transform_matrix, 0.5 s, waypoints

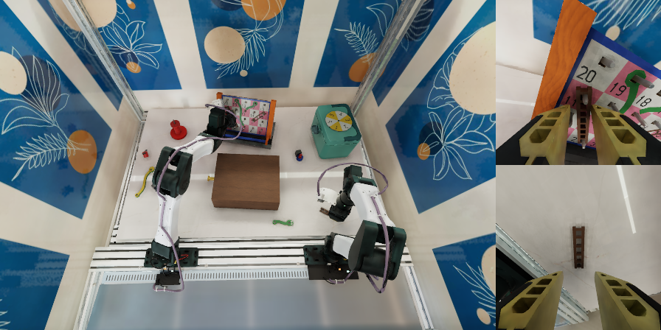R 157 -347 55, -1 -1 -100, 86 -51 0, 40. L 601 92 149, 92 -21 -34, -5 -90 42, 27. Camera -146 7 973, 50 0 -87, -2 -100 -1
right matrix: 0.508 0.862 -0.009 0.157 0.861 -0.508 -0.008 -0.347 -0.011 -0.004 -1.000 0.055; gripper: 0.040
left matrix: 0.400 -0.049 0.915 0.601 0.371 -0.905 -0.210 0.092 0.838 0.424 -0.344 0.149; gripper: 0.027

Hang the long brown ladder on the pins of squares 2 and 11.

right matrix: 0.497 0.867 -0.007 0.157 0.867 -0.497 -0.005 -0.347 -0.008 -0.004 -1.000 0.055
left matrix: 0.399 -0.060 0.915 0.596 0.361 -0.907 -0.217 0.092 0.843 0.417 -0.340 0.160
